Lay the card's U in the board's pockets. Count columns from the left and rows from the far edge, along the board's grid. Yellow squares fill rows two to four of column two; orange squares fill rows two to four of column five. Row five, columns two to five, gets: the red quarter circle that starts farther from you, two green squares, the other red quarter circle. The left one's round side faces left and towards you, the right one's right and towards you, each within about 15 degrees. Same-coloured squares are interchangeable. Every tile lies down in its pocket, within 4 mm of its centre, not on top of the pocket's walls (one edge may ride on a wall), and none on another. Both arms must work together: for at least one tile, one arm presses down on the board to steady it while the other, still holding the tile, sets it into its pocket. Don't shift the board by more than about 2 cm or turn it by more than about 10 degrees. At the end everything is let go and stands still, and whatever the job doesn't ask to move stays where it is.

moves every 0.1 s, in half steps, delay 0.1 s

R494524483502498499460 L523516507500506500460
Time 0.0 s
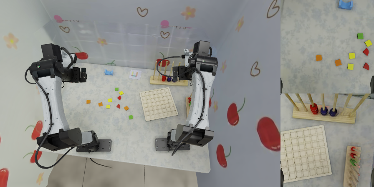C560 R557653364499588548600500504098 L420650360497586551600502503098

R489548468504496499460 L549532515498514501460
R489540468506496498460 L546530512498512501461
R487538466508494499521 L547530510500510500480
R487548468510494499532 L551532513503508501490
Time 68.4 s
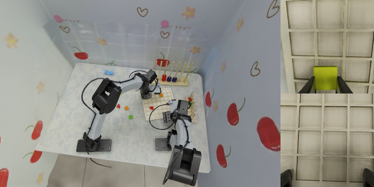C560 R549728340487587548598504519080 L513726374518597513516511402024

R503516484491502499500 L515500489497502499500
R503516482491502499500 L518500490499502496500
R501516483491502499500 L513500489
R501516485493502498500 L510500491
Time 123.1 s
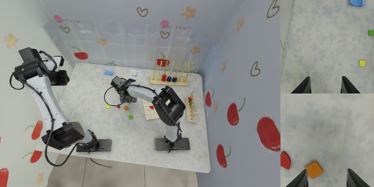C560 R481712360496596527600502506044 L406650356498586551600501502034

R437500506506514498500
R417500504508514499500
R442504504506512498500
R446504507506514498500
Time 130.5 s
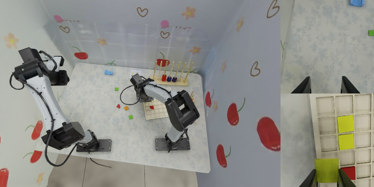C560 R511715361505597524600493507024 L406650356498586551600501502034

R534522489494488502500
R523530486494488502500
R523536486494490502500
R520536483492490501500
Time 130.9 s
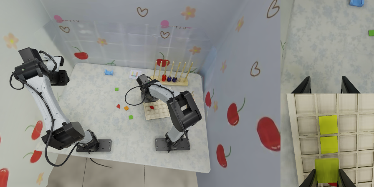C560 R517718362505597524599492511024 L406650356498586551600501502034

R515530482492492501500
R512530479490494501500
R510530478488498502500
R509532476485498501500
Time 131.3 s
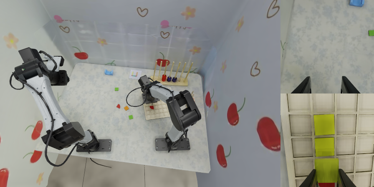C560 R518721362506597523598490514024 L406650356498586551600501502034

R508526479488500502500
R508522479490500501500
R508522479490500501500
R508524479488500502500
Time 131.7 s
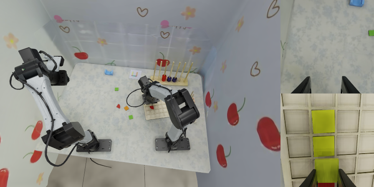C560 R519723361508598520598489515024 L406650356498586551600501502034

R508524479488500502500
R506518481490500503500
R506514481492500502500
R505512482493500504500
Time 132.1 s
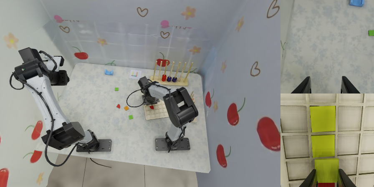C560 R519725361509598518598489515024 L406650356498586551600501502034

R505512482493500504500
R505512482493500504500
R505512482493500504500
R504508486495500504500
R502504493
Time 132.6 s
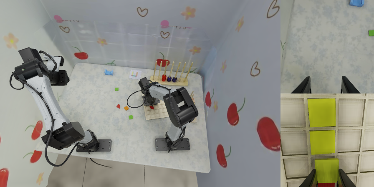C560 R520726359508598516598489515024 L406650356498586551600501502034

hold
hold
hold
hold
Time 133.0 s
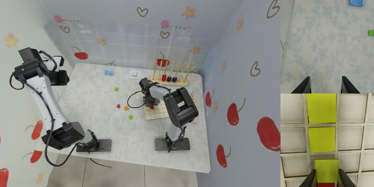C560 R520727358507599514598490515024 L406650356498586551600501502034

R495498504
R492498507505500503500
R486498509506500504500
R484498508506500504500
R487498504
R490498503
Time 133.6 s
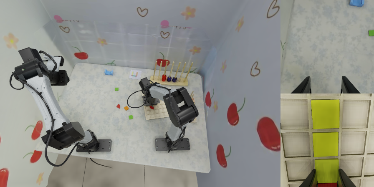C560 R519727360505598517598492515024 L406650356498586551600501502034

R492498502
R492498502
R492498502
R494498502
R494498502
R496498501
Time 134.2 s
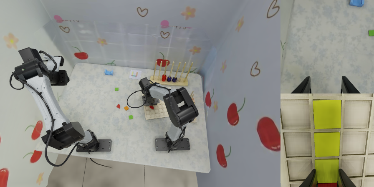C560 R518727360505598517599493515024 L406650356498586551600501502034

R496498501
R498498501
R499498503
hold
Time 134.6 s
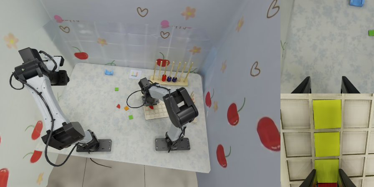C560 R518727360505598517599493515024 L406650356498586551600501502034

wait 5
R501498502502500499514
R501498502502500499510
R501498502502500499505
hold
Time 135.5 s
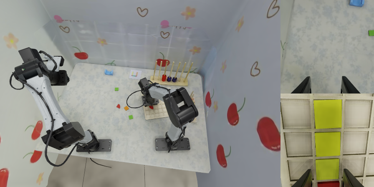C560 R518727360505598517599493515035 L406650356498586551600501502034

hold
hold
hold
R496476508508500504500
R492454515515500508500
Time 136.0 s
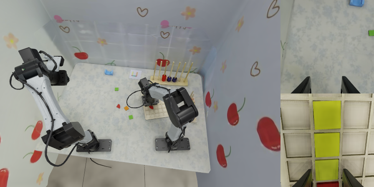C560 R518727360505598518599492515034 L406650356498586551600501502034

R483434506516498511500
R474426492514496510500
R455440473509496510510
R440452465508496510510
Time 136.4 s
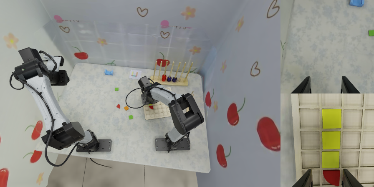C560 R515718360500597526598496517037 L406650356498586551600501502034

R446466463505500509505
R445478461505502509500
R440484459505504509500
R445490459504504507500
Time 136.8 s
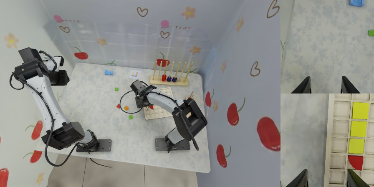C560 R504713353494596529598499522044 L406650356498586551600501502034

R446496457504506507500
R443498455505506509500
R447498461505506509500
R450514462504506507500
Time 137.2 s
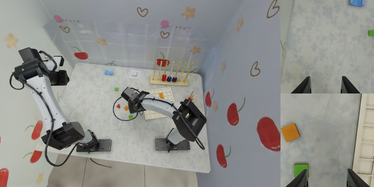C560 R494712345490594531597502524044 L406650356498586551600501502034

R450528462504506507500
R460540463
R483560468499504498500
R501568477499504496500
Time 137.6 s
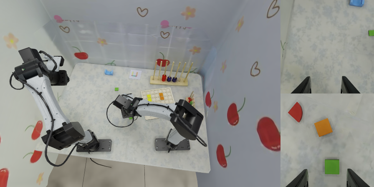C560 R482713339482592535596509526044 L406650356498586551600501502034

R509568482501502496500
R517552486498502492500
R523548488496502487500
R524544490495502485500
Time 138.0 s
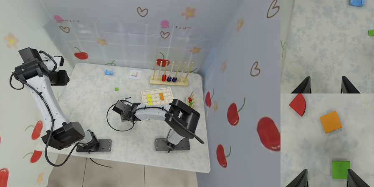C560 R480719337480591537596511526044 L406650356498586551600501502034

R524544490495502485500
R524542490495502485500
R525540492493502485500
R523536493494502487500
